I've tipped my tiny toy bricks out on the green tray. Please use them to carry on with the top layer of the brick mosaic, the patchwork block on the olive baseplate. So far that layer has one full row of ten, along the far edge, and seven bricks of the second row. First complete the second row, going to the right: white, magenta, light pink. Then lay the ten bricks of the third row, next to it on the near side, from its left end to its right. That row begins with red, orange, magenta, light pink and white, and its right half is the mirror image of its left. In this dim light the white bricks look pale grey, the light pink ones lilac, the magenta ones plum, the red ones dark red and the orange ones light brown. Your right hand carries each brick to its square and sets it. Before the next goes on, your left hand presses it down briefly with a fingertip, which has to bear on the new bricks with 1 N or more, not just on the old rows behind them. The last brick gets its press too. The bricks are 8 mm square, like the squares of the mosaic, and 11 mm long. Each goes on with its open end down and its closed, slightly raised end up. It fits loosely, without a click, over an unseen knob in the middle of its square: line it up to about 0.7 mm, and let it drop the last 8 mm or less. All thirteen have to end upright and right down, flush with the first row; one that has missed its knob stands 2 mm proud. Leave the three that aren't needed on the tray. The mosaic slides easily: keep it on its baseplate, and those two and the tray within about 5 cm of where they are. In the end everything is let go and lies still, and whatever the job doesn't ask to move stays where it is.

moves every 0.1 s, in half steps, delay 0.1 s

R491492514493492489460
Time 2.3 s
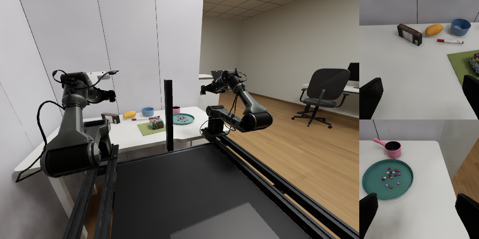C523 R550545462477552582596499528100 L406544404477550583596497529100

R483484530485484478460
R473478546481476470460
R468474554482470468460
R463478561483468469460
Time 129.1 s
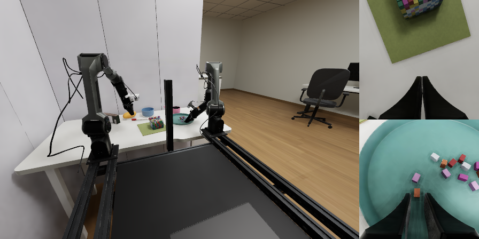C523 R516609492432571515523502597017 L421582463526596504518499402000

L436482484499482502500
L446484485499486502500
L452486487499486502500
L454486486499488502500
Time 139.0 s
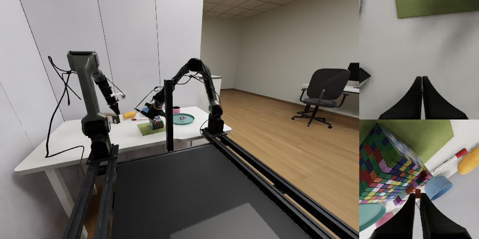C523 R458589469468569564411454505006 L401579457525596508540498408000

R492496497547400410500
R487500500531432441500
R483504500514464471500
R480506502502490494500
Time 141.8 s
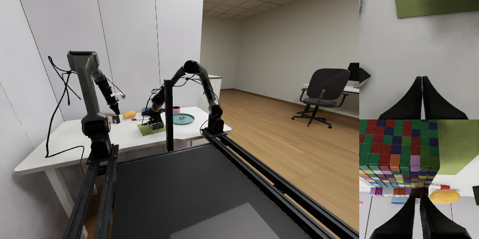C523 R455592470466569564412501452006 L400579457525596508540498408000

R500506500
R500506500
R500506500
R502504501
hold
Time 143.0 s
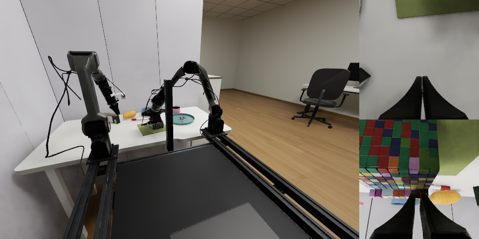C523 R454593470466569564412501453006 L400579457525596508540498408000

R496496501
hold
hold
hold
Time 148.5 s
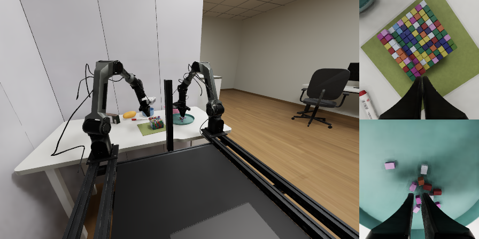C523 R510605506503600501433501574010 L448588472526597499486503401000

R502502494496594501500
R503502492496632501500
R503502492497644501500
R503502492496646499500
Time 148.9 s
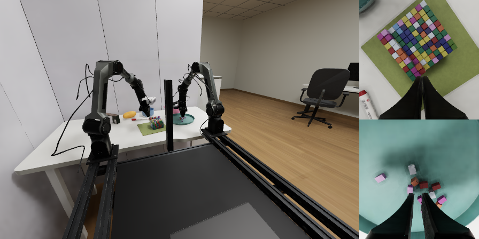C523 R509605507502600500466501594010 L448588472526597499486503401000

R503502492496646499500
R503502492498646499500
R503502492498646499500
R503502492498646499500
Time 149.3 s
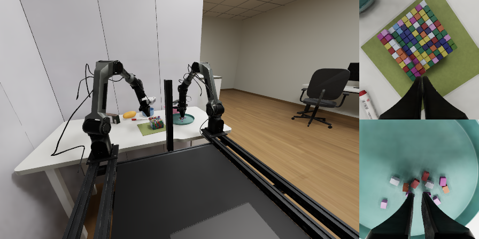C523 R509605507501600499545500589010 L448588472526597499486503401000

R503502491497646501500
R503502491497646501500
R501502490497646501500
R501502490496646499500
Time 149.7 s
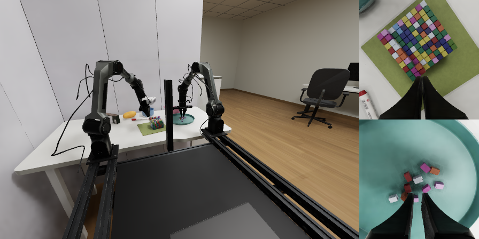C523 R509605508500600499598500518010 L448588472526597499486503401000

R501500490496646499500
R503500492498598499500
R503502492498552499500
R501500492498516499500
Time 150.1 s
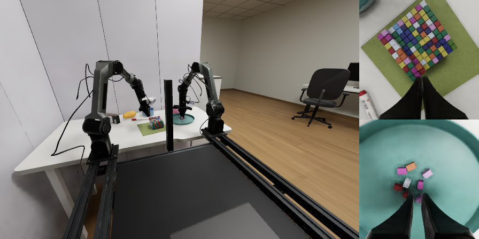C523 R510605508500600499588500452010 L448588472526597499486503401000

R501500492
R500500494
R501500492
R502500494
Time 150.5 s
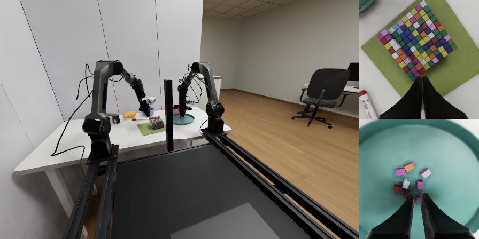C523 R510605508500600499585500447010 L448588472526597499486503401000

R502500494
R502500494
R502502494
R501500496
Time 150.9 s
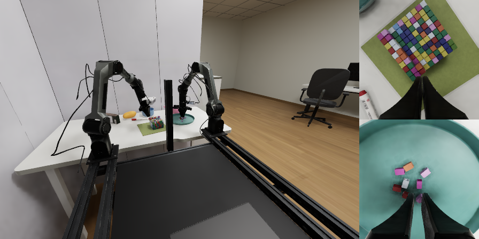C523 R510605508500600499584500446010 L448588472526597499486503401000

hold
hold
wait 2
R498500499500500500509
R498500499500500500509
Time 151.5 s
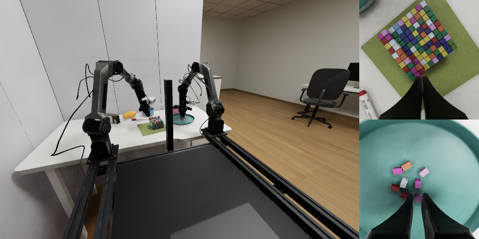C523 R510606508500600498584499446012 L448588472526597499486503401000

hold
hold
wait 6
R503500503500500500493 L515504501
R504502506500500500493 L525508500
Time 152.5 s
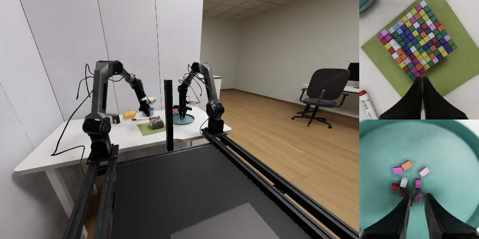C523 R510606508500600498584499446017 L449588472526597499486503401000

R504502508 L534510501
R504502508 L528506499
R505504510 L519506500
R506504513500498500500 L511504500
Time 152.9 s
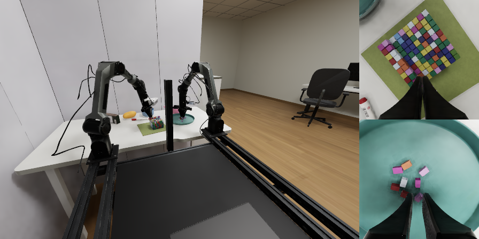C523 R510606508500600498584499446012 L452590472525597499485503401000

R506508513 L506504500
R505510510 L507504498
R504512508 L507504498
R501512509 L505504498
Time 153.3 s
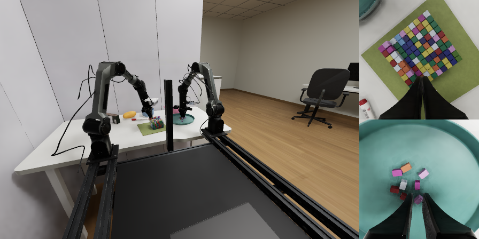C523 R510606508500600498584499447012 L453590472525597499485503401000

R501514509 L506506496
R500516511 L506508496
R500516511 L506510496
R500516511 L505512493
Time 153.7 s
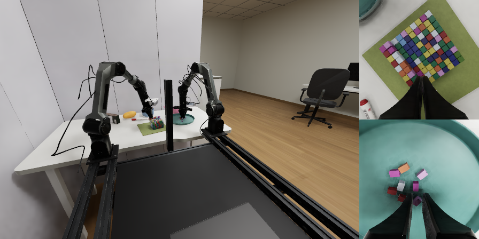C523 R511607507501600496584497447012 L453591473525597500486504401000

R500514511 L505512493
R500510511 L503510491
R501508509 L503508491
R503508510 L503508491
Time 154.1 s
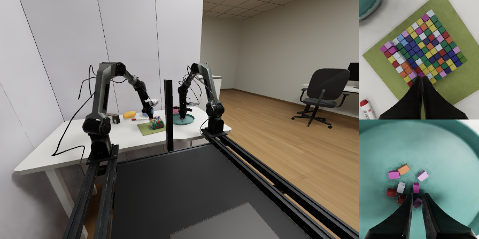C523 R511608508501600496585497447012 L453592473526597500486504401000

R501508509 L503506491
R501508509 L503506491
R502506507 L503506491
R502504505 L503506491
R501502503 L503506491
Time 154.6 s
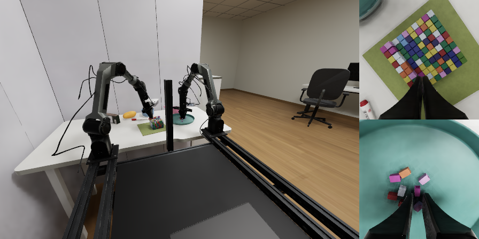C523 R511609508501600497585498447012 L453592473526597501486504401000

L503506492
L502504494
L502504494
R500500500500500500495 L502484494
R500500500500500500495 L502464494
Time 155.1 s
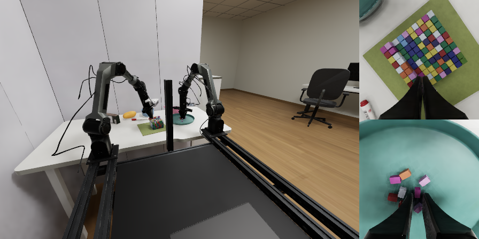C523 R511609509501600497585498447010 L453592473526597501486505401000

L475456487496494501500
L444448484498484499500
L430448488502480501500
R500486500 L413456488502474501500
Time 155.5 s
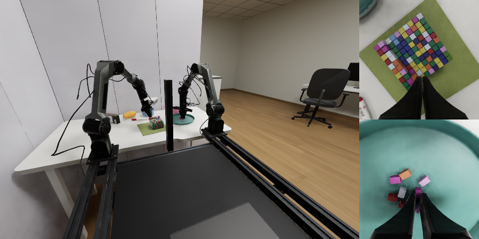C523 R511609509501600497585498447006 L451588469526597498489501401000

R500472500 L410464485500474500500
R500462500 L412468486499474502500
R522466486502488501500 L410470485499472502500
R544474471500478500500 L408472484499472502500
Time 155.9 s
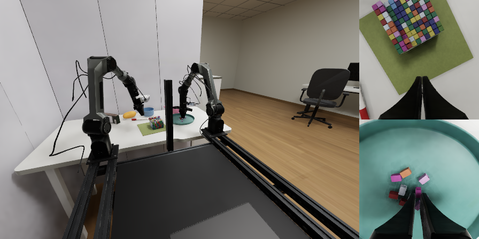C523 R511608509500600498585498447006 L439584467526596500501500400000

R558486463500472500500 L410476485501472503500
R538492475500456500500 L408478484501472503500
R515492493501440503500 L405478481501470503500
R501490503503434503500 L408478484501470503500
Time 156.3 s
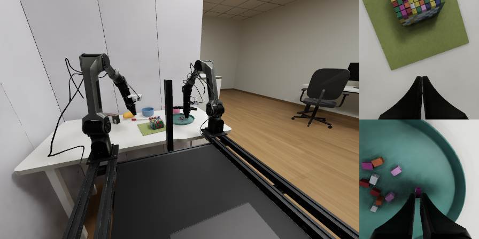C523 R519606503502600495593497465006 L425582463526596503518498402000

R499490504503436503500 L414480485501472503500
R499490504504442501500 L422482485501474503500
R499492504504450501500 L431482486501478503500
R497492501501458503500 L440482489501480503500
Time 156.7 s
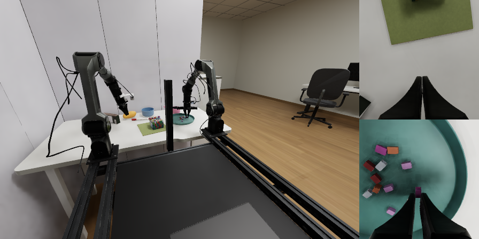C523 R519605503502600496600498496006 L414581460526596506531498405000

R497492501501466503500 L448484490501484503500
R499492502502478501500 L462486493501490503500
R499492502502456501500 L474486495501494503500
R499490502502428501500 L482486498
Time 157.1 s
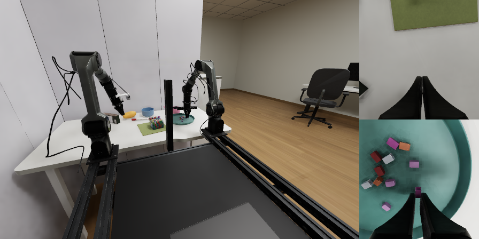C523 R518606503502600496598499519006 L407581459526596508539497408000

R499498502501440503500 L484484498
R499504502502466501500 L485484499
R499510502502490501500 L485486499
R499514502 L487488500
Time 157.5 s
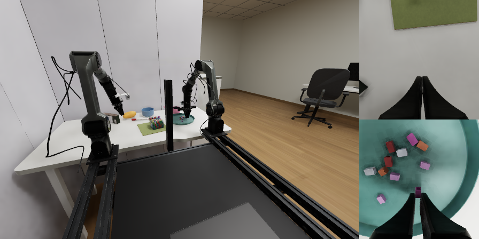C523 R518606503502600496589500546006 L407580458526596508539497408000

R500518500 L490492503
R501514498 L494494504
R501510498 L496496505
R500508500 L499498504
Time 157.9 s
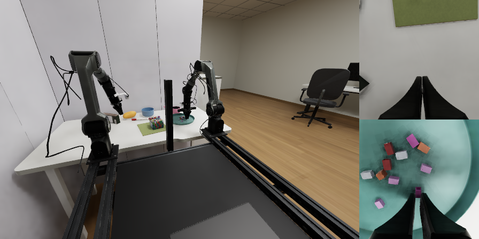C523 R518608503501600497589500546006 L406579458525597508540498408000

R500506500
R500504500
hold
hold
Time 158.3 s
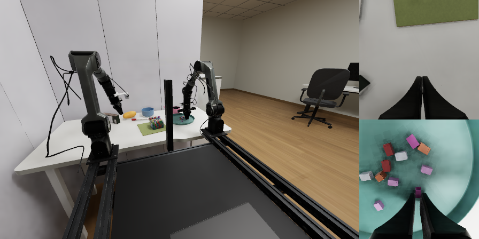C523 R518609503501600497589500546006 L405579458525597509540498408000

hold
R501500498500500500508
R501500498500500500508
R503500499500500500505
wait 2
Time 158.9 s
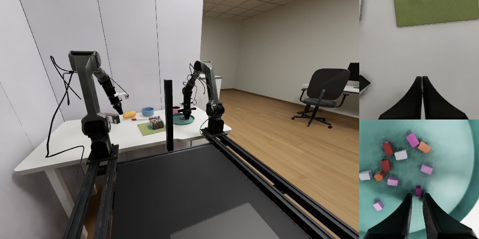C523 R518609503501600496589500546014 L405579458525597509540498408000

hold
R499498502514500509500
R499496502526500516500
R498492506537502522500
R494488511540502525500
R493488514542502525500
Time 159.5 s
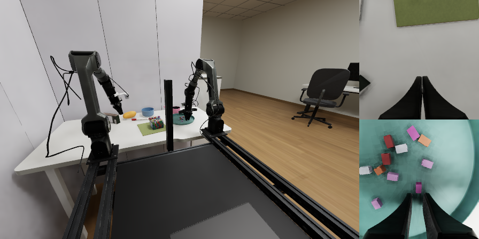C523 R519610501494599509589501546014 L405579458525597509540498408000

R493488514544502524500
R493486513544502524500
R493486513544502524500
R493486513545502522500
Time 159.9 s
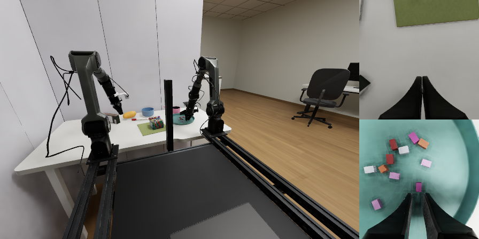C523 R519609501481593530588503547014 L405579458525597509540498408000

R495486515547502523500
R495488513548502521500
R496492511546500519500
R497492509531500513500
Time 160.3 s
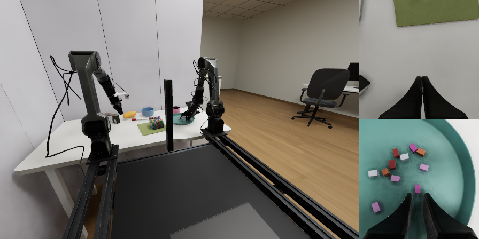C523 R519609502471580552589502546014 L405579458525597509540498408000

R495490509519500507500
R495492507508500503500
R497498503
hold
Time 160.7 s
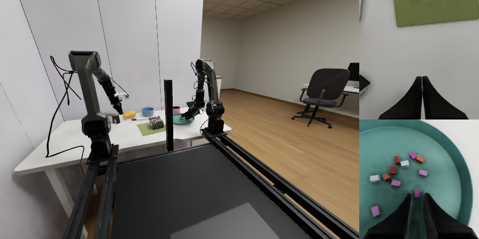C523 R518608503468573560589501546014 L405579458525597509540498408000

hold
hold
hold
R497502501
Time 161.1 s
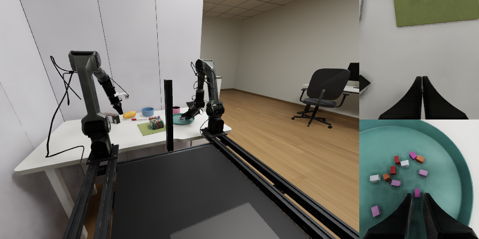C523 R518608503468573560589501546014 L405579458525597509540498408000

R497504501
R497506501
R497506501
R499506502
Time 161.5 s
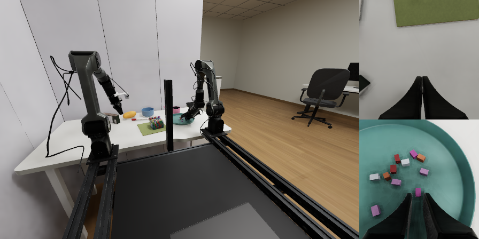C523 R518609503468574560589501546014 L405579458525597509540498408000

R499506504
R499504504
hold
hold
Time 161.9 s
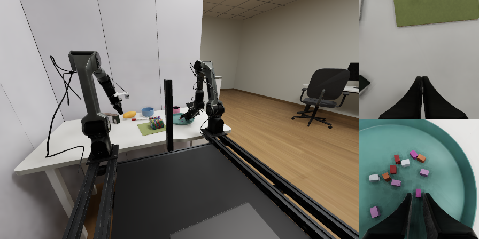C523 R518609503468573561589501546014 L405579458525597509540498408000

hold
R500502500500500500493
R500502500500500500493
hold
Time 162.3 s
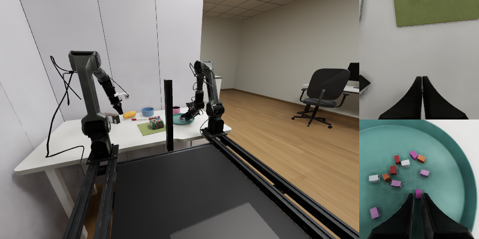C523 R518609504468572561589501546008 L405579458525597509540498408000

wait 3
R501502498498500499507
hold
R501478498
R501452498
R483420488492496510500
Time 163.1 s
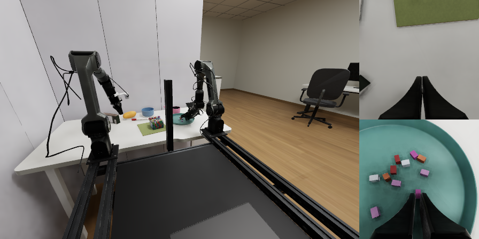C523 R518608503468573560589501546006 L405579458525597509540498408000

R463396478488492521500
R446408468486484516500
R436430460487476506500
R432446457492472499500
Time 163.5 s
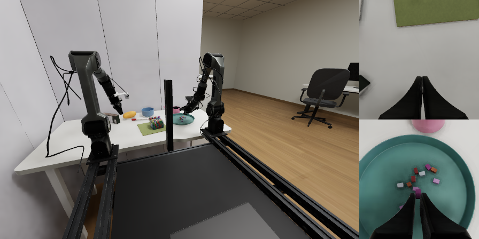C523 R513596500461574554587510549006 L405579458525597509540498408000

R455462471496482499500
R453466471499482496500
R442468467501476492500
R432466463501474492500
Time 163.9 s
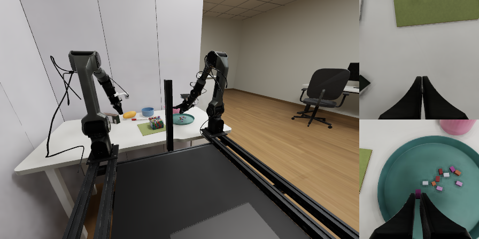C523 R505591494456578544580511559006 L405579458525597509540498408000

R429466462504474489500
R427468459505474487500
R431472461507476486500
R431478461512478485500
